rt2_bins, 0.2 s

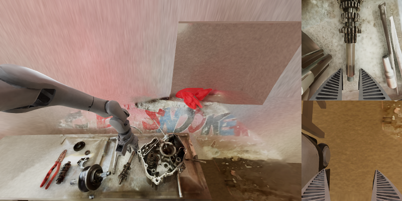R 150 -410 -120, 14 0 -99, -1 -100 0, 119. L 479 137 35, 12 -11 -99, 29 96 -7, 42. Base. Camera 42 23 721, 84 0 -54, 0 -100 0

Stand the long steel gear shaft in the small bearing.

0 128 128 128 128 128 128 2 128 127 123 128 128 128 166 128 128 128
